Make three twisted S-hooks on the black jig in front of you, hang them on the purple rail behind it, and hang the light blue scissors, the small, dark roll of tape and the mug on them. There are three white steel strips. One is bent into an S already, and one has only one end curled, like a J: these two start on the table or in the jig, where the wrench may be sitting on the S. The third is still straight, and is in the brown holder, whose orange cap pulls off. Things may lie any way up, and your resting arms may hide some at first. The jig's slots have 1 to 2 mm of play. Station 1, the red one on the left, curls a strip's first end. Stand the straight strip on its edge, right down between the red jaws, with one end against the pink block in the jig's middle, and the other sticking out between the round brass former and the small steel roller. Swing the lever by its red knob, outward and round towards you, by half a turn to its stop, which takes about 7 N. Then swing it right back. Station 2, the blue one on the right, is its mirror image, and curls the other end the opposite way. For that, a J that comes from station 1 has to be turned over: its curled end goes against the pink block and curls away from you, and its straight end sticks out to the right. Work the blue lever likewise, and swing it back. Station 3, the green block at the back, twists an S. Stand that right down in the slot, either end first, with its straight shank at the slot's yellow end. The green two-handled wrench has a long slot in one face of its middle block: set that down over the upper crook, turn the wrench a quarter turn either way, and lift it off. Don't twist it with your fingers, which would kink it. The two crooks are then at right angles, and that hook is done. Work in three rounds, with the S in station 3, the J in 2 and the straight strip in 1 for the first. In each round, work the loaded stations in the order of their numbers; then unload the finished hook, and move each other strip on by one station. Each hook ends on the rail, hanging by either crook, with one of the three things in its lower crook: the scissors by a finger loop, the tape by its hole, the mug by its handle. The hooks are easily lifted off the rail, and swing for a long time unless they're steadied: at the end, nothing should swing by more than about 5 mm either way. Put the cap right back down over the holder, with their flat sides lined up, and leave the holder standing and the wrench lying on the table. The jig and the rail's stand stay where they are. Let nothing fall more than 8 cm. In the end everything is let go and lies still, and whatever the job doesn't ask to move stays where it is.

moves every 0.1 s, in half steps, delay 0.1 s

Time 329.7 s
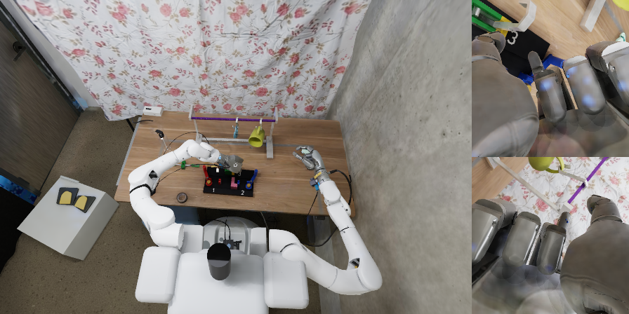C558 R577765422416529546446470421028e613744275 L497818429499580560600507493032e399746370

L500514510
L501516511
L500518513
L501512506
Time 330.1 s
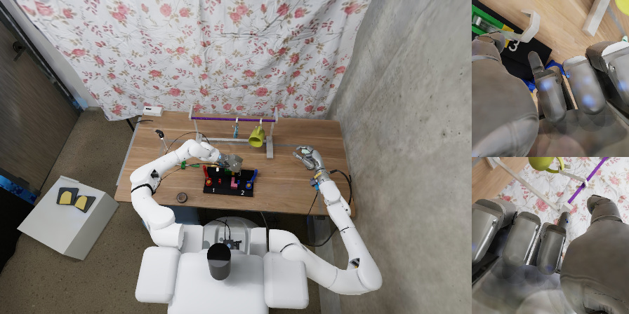C558 R577765422416529546446470421028e613744275 L496821432499580560600507493032e400747371

L501510506
L501510506
L499514507
L501514508
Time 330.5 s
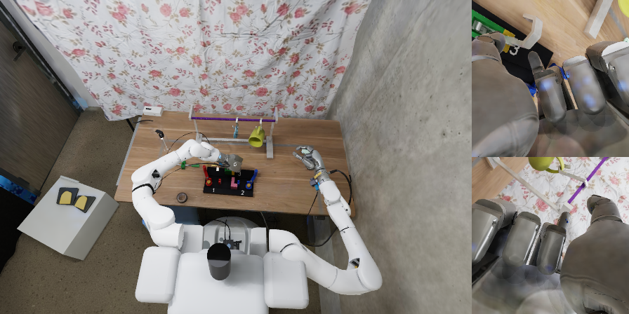C558 R577765422416529546446470421028e613744275 L496823433499580560600507493032e401747372

L501512506
L502506501500500500468
L500502500500500500468
hold
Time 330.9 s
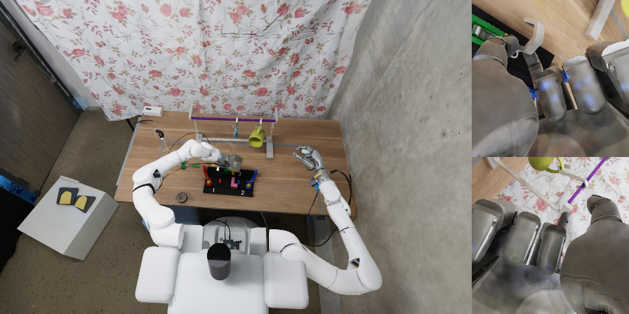C558 R577765422416529546446470421028e613744275 L496825434499580560600507493007e402748372

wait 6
L500488500
L500474500
L499444502
L501420506
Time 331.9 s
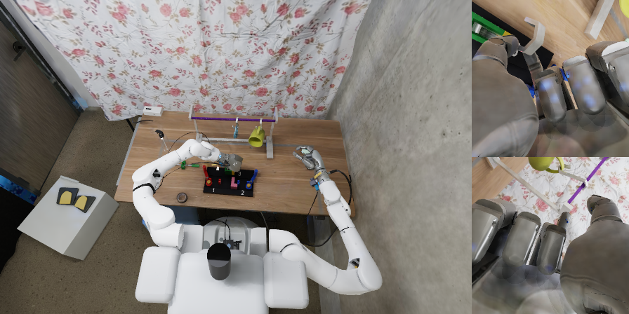C558 R577765422416529546446470421028e613744275 L496822433498581559600507493007e402747372

L488408537513500497496
L474408564523498493496
L460410575526496493496
L458410571525498492496
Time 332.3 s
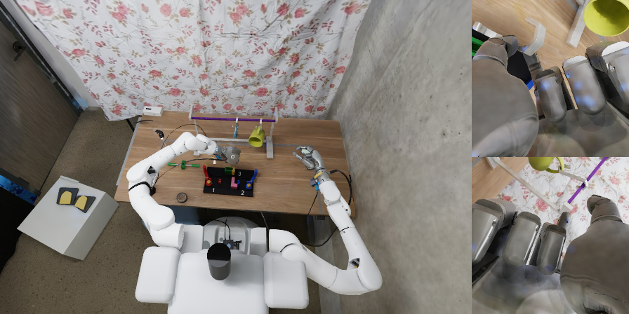C558 R577765422416529546446470421028e613744275 L492807440499575566600506494007e398741372

L456406567525498492496
L451404564525496492496
L451404558522498492496
L448404555521498494496
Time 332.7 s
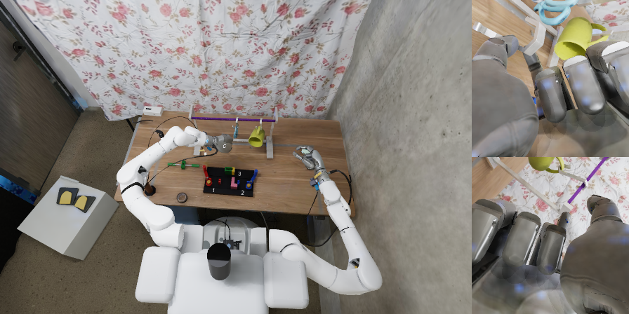C558 R577765422416529546446470421028e613744275 L483791453502564577600501496007e391735369

L444400553514498496496
L443400549507498498496
L451410551
L461422551
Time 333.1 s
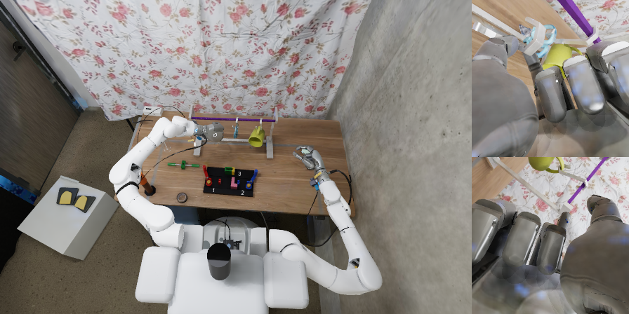C558 R577765422416529546446470421028e613744275 L472775462503559581600500497007e388728367

L483450540
L497474529
L506488518
L506490515
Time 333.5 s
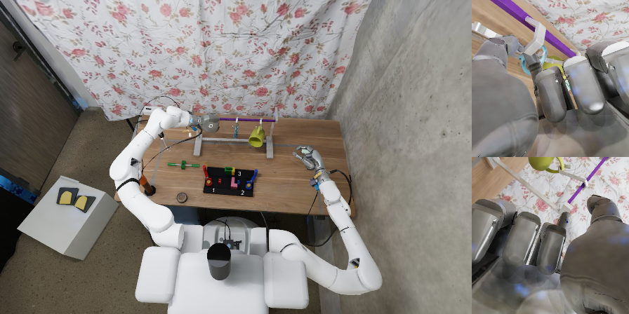C558 R577765422416529546446470421028e613744275 L468767469502558581600499498007e390724370

L505490517
L505490517
L505490517
L505490509
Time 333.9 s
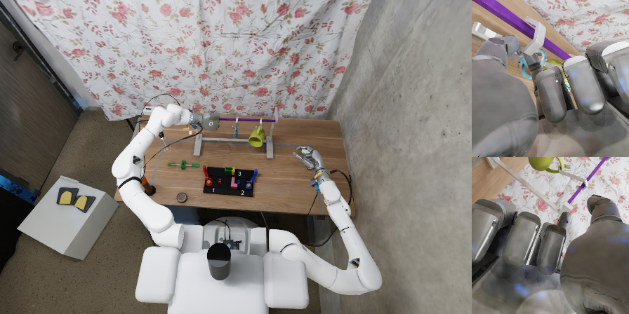C558 R577765422416529546446470421028e613744275 L468767472502558581600500498007e392723372

L505490504
L504492501
L504492501
L504492501
L504492501
L504494501
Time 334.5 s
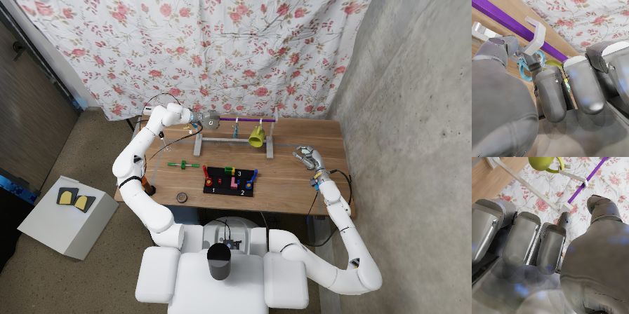C558 R577765422416529546446470421028e613744275 L469766472502558581600499498007e393723372

L502496501
hold
hold
hold
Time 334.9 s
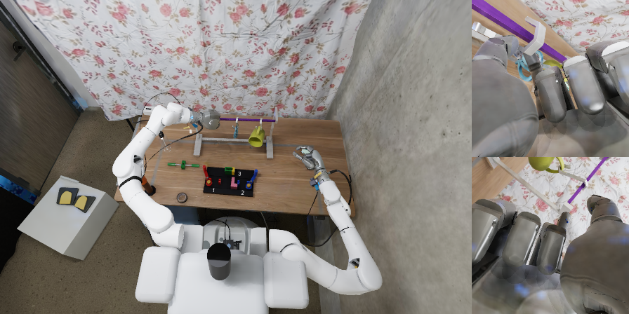C558 R577765422416529546446470421029e613744275 L469766472503558582600499497007e393723372

hold
L499510504497502500496
L498520506494506501496
L498526509496504502496
L498526512
L501520508
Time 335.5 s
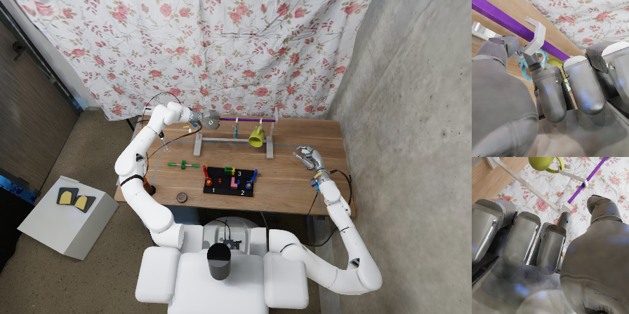C558 R577765422416529546446470421029e613744275 L469769474504559580600500495007e395723374

L499520504
L499520504
L499520504
L500520503
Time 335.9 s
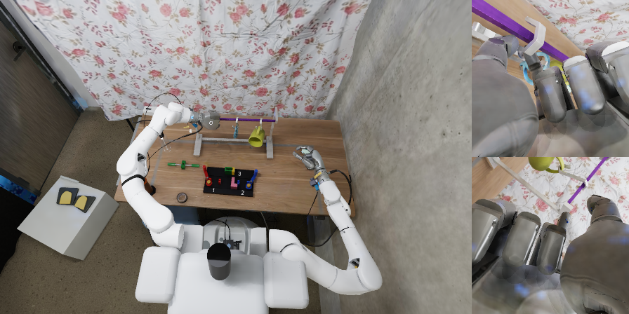C558 R577765422416529546446470421029e613744275 L469771476504559580600500495007e396723374

L500518503
L500518503
L499520504
L499516502
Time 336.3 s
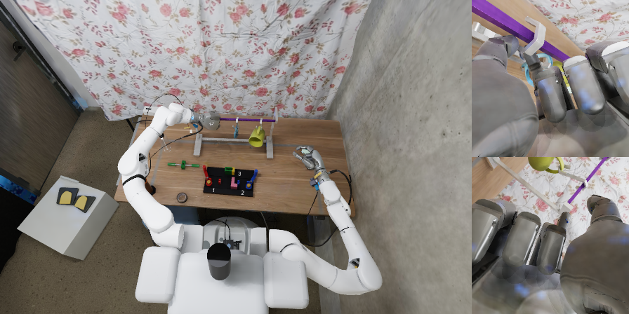C558 R577765422416529546446470421029e613744275 L469774477504559580600500495007e397724375

L500510500
L500506500
L498504499
L498504499
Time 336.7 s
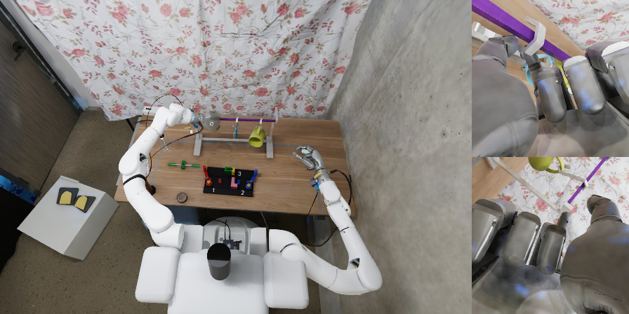C558 R577765422416529546446470421029e613744275 L469775477504560580600500495007e397725375

L498504499
L498504499
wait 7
L500500500500500500514
hold
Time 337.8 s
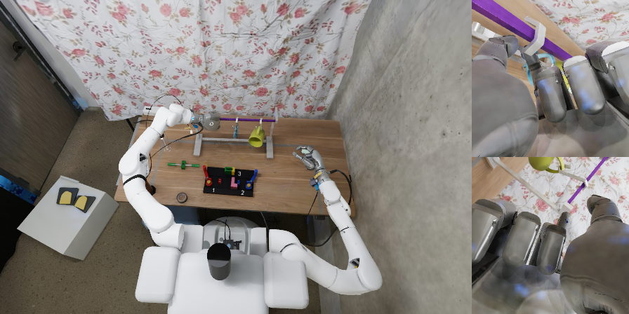C558 R577765422416529546446470421029e613744275 L469775477504560580600500495007e397725375

L500500500500500500496
L500500500500500500491
hold
hold
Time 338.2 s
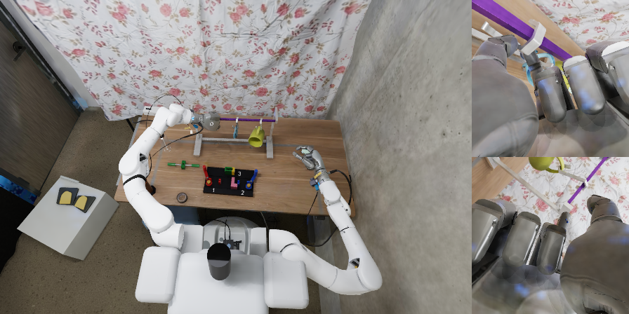C558 R577765422416529546446470421029e613744275 L469775477504560580600500495009e397725375

hold
hold
L500500500500500500509
L500500500500500500509
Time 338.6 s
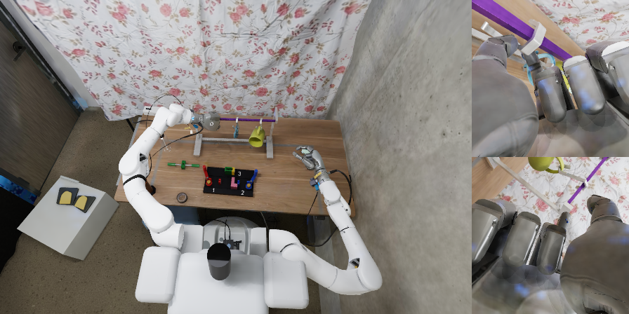C558 R577765422416529546446470421029e613744275 L469775477504560580600500495009e397725375

hold
hold
hold
hold
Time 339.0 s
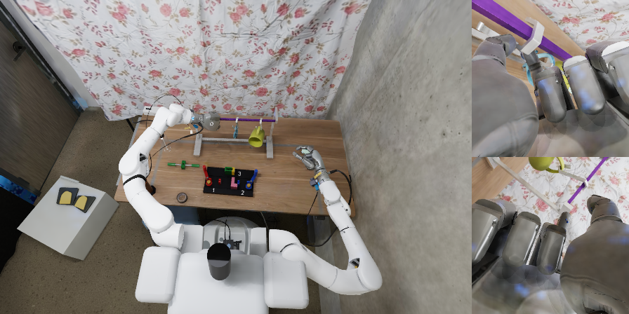C558 R577765422416529546446470421029e613744275 L469775477504560580600500495011e397725375

L500500500500500500517
L500500500500500500517
L500500500500500500507
hold
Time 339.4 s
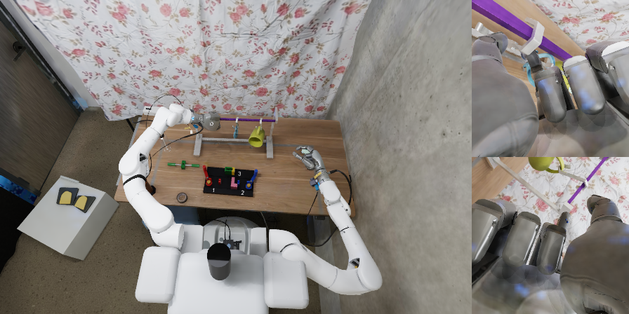C558 R577765422416529546446470421029e613744275 L469775477504560580600500495027e397725375

hold
hold
L499484479
L498468458
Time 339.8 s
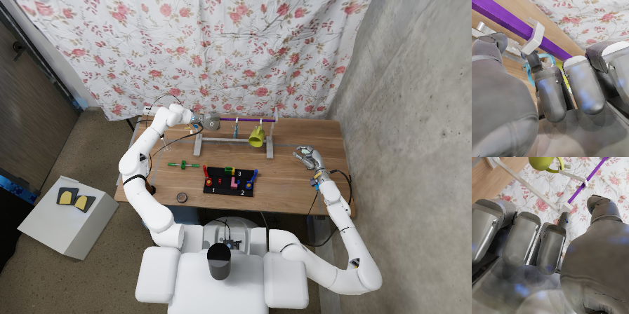C558 R577765422416529546446470421029e613744275 L469775476504560580600500495027e396725375

L502466453495494496500
L507474457491490492500
L508494455483484489500
L507510457479478485500
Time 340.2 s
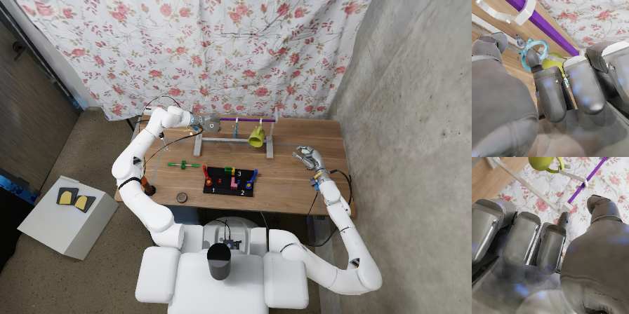C558 R577765422416529546446470421029e613744275 L470770467503564577600495501027e391725371

L498526452477476484500
L487538446474476484500
L477546443476476486508
L473550445480478486508
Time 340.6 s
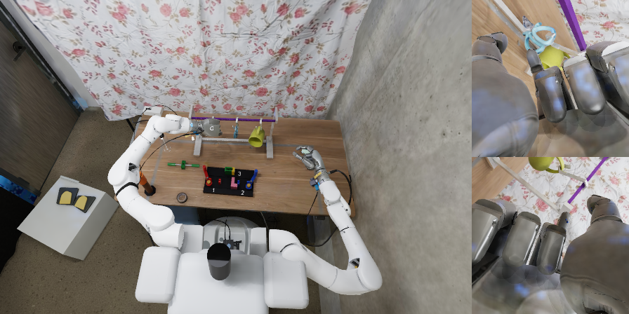C558 R577765422416529546446470421029e613744275 L470773457499576565597485519029e386729365

L475542457486484492500
L474544456485486493509
L473542450483484489509
L468546451482484491505
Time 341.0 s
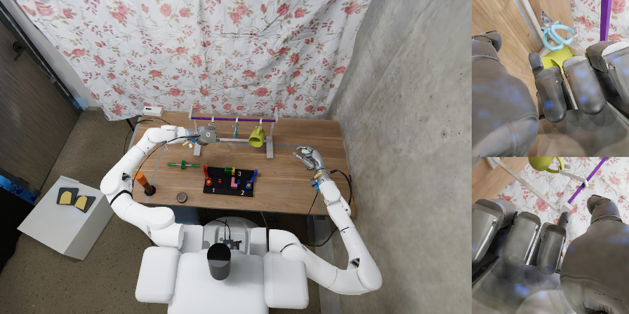C558 R577765422416529546446470421029e613744275 L466780447499583556592480533039e379733356

L465552451483484492509
L465550451485484490509
L463554444482484491505
L476536463488490496500
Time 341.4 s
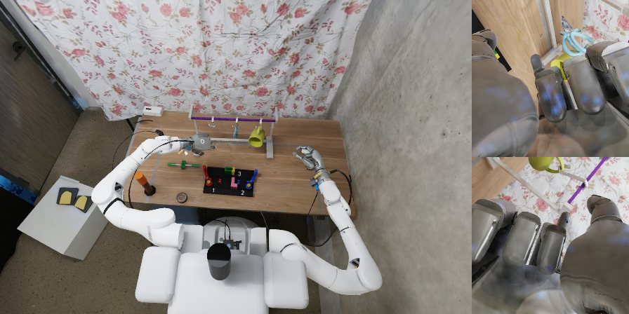C558 R577765422416529546446470421029e613744275 L460789438500589546586477545049e373733346

L475538464489490494508
L473540457488488490508e484500453
L460554447483486492500e483496448
L473540463488490496500
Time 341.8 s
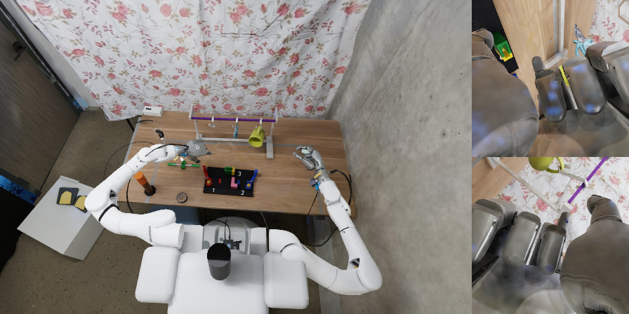C558 R577765422416529546446470421029e613744275 L455795431501592539581476554056e369732337

L472540465488490496509
L471540459488488490508
L461552450485486490500
L472544462487490494500
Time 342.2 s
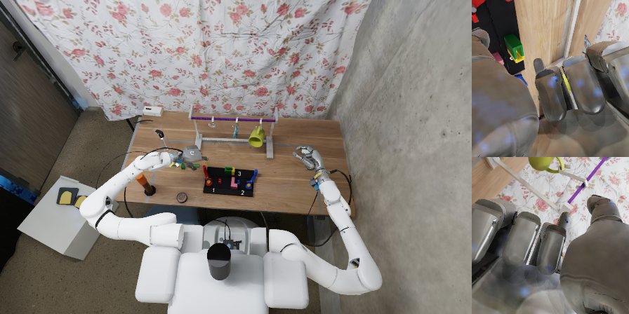C558 R577765422416529546446470421029e613744275 L449802425504594533575476562063e367731330

L467550455485488493509
L462554451483486492509
L456564444482484491500
L468550456485490493500e499526460
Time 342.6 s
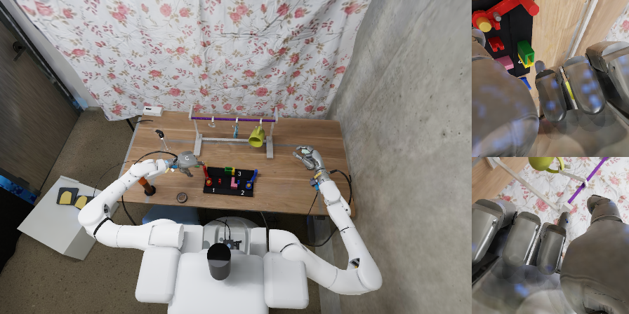C558 R577765422416529546446470421029e613744275 L443808418507596526568477569071e367734323

L467550455485488493507e500536459
L461548459485484490507
L455554454483482489500
L471538466486490492500e505550458
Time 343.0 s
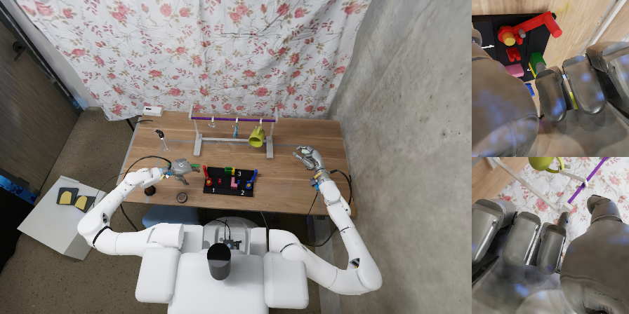C558 R577765422416529546446470421029e613744275 L437817410510598517561480577077e367739315

L471536469486488492500e511558458
L464534474487484487500
L457540468484482487500
L453548462482480488500e512534463
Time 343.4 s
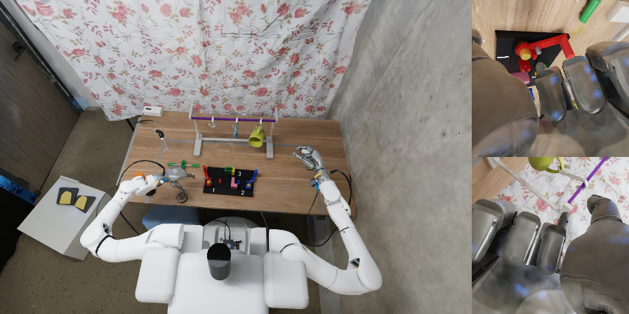C558 R577765422416529546446470421029e613744275 L430825404516598509553484584077e368748307

L455546464482480488500e512534466
L461540471484482487500
L465532480486484489500
L473528483486486492500
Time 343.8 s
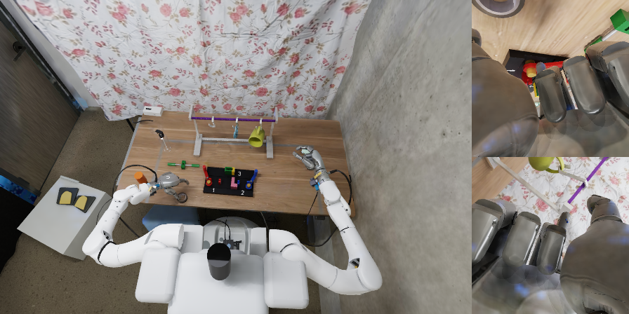C558 R577765422416529546446470421029e613744275 L422833398524597500541490591077e370752302

L477524484489490494500
L483520486491492495500
L485516490492492494500
L491512492495494496500
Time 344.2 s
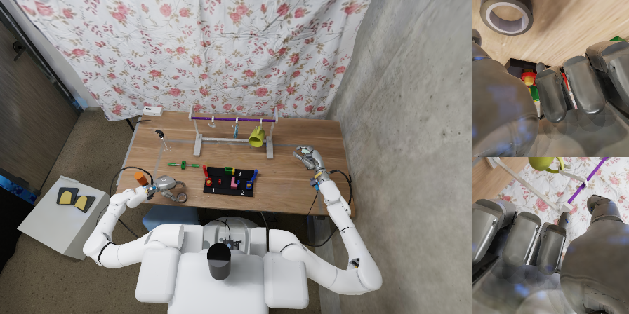C558 R577765422416529546446470421029e613744275 L418837395528596495534495594077e370753301

L491510495495496496500
L490508497494494495500
L487510497493492497500
L487510497493494497500
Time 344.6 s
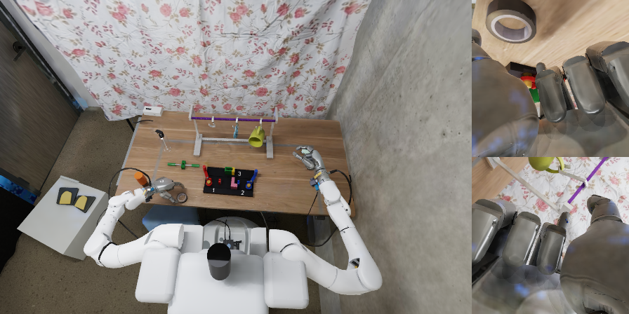C558 R577765422416529546446470421029e613744275 L416839394531595492530498595077e370754301

L493508497497496497500
L496504499e504508498
hold
hold
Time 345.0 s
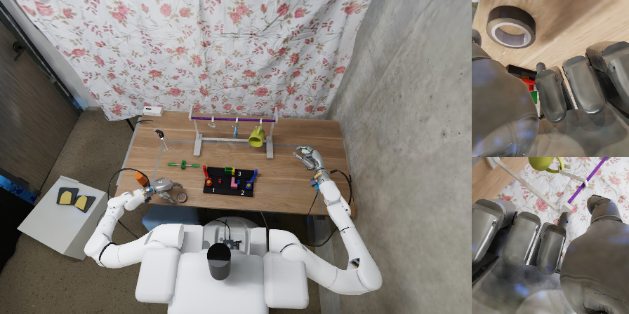C558 R577765422416529546446470421029e613744275 L415840393533594491528500596077e371755301

hold
hold
L506512499
L508526499
L513530497
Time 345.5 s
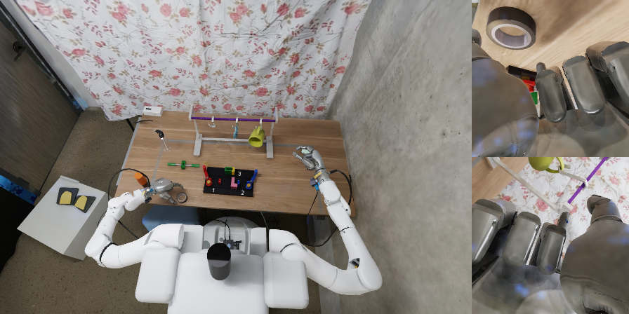C558 R577765422416529546446470421029e613744275 L415841393533594491528500596077e371756301

L510524500
L509518502
L506510502
L504508501
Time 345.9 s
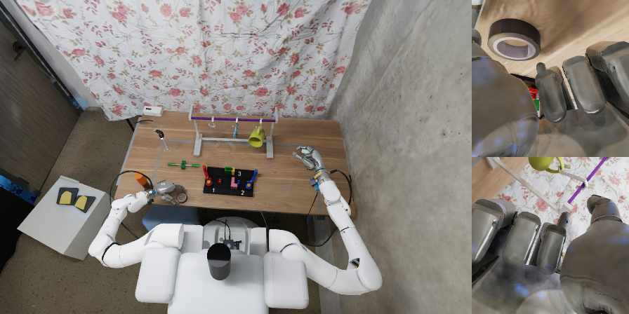C558 R577765422416529546446470421029e613744275 L417846393533594491528500596077e373759301

L504512501
L506516499
L506514499
L504510501
